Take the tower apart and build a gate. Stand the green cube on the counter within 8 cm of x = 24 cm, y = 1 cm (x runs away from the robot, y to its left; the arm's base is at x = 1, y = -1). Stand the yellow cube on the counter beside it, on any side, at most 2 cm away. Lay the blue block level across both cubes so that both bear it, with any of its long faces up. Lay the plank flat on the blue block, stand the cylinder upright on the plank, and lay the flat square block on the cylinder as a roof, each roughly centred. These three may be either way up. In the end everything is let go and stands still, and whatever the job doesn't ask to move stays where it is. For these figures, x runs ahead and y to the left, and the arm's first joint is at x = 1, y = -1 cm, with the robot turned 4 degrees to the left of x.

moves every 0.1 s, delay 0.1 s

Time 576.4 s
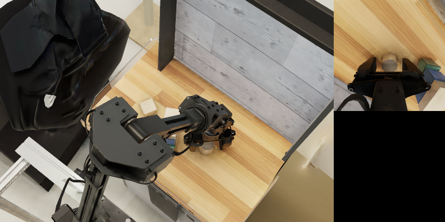C568 R524719317498600499400498492051

R499503499500499500460
R500501500500500500460
R500501500500500500463
R500501500500500500472
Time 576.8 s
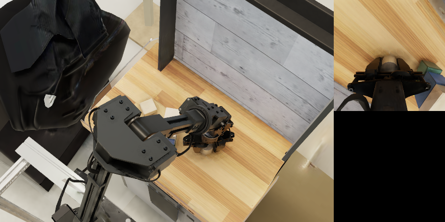C568 R524719317498600499400498492029

R502494502500500499472
R504487503501500499472
R504481503
R502478501
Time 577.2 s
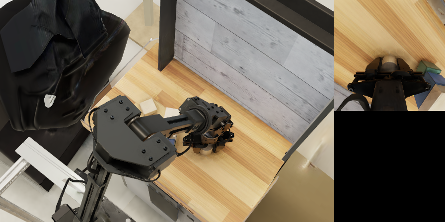C568 R523719317497600498400497492029

R504482504
R504490504
R502495502
R502496502
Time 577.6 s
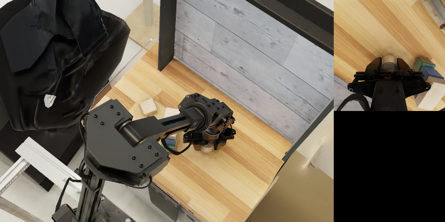C568 R524715317497600498400497492029

R502496502
R502496502
R501496501
R501498501
hold
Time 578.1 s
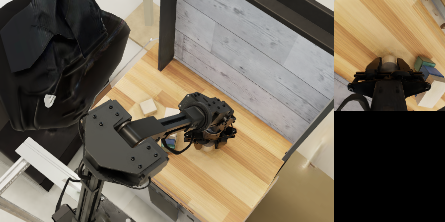C568 R524714317498600499400498492029

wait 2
R495485502500502499490
R490472504500505500490
R480461510501508499490
R469458513500509498490
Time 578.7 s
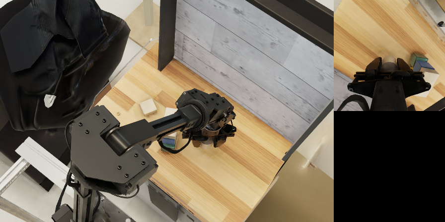C568 R521705317496600498400496502029

R467470516501504498490
R470486514501501499490
R475495509499502500490
R482499504
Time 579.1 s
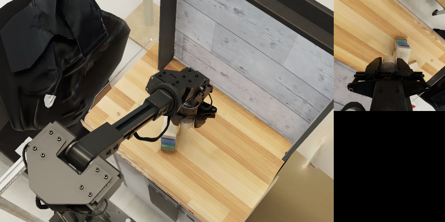C568 R512696323498600500401498510029

R487504503
R488508502499501500490
R489509501
R493510501
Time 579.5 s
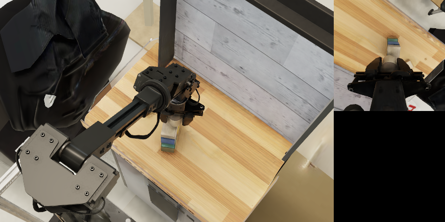C568 R507697324497600499401497512029

R495510500499500500490
R496511499
R497511499
R497511499
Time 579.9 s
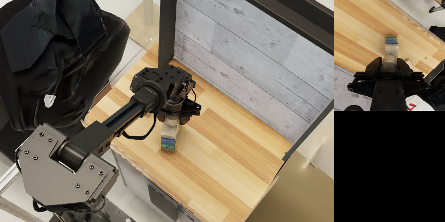C568 R506698325498600501401498512029

R496510499
R496508499
R497506499
R497504499
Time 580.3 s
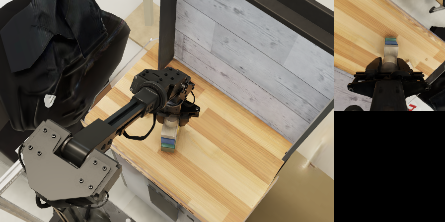C568 R506700325498600500401498512029

R498504499
R498504499
R498504498
R498503499
R499502500
hold
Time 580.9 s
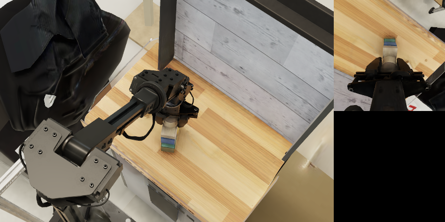C568 R505701325498600500401498512029

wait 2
R500500499499500500524
R500500499499500500524
R502483501501500500519
R505467502503501499500
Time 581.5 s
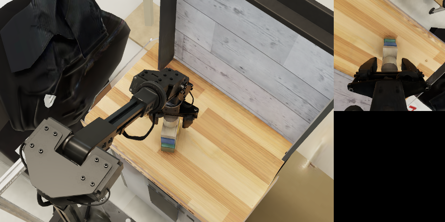C568 R505701324497600498401497512049

R501467507502496499500
R496468513503492498500
R490479515502491499500
R487486518502489500500
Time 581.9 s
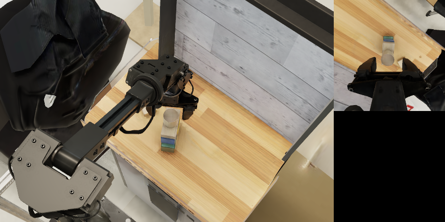C568 R504692326497600498400497509051

R486497519501489500500
R485505520501490500500
R485518517500488500500
R487527516500486500500
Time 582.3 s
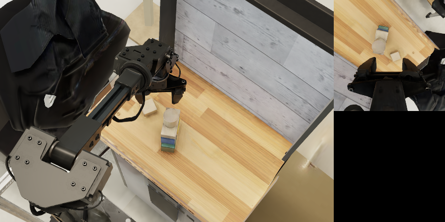C568 R499691333498600500400498495051

R488528512499487501500
R490529508499488501500
R492528505499489501500
R493525502498491501500
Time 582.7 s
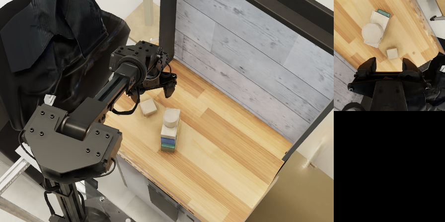C568 R495702339499600500403499477051

R495520502499493501500
R496512501499495501500
R497510501499496501500
R498510501500496501500
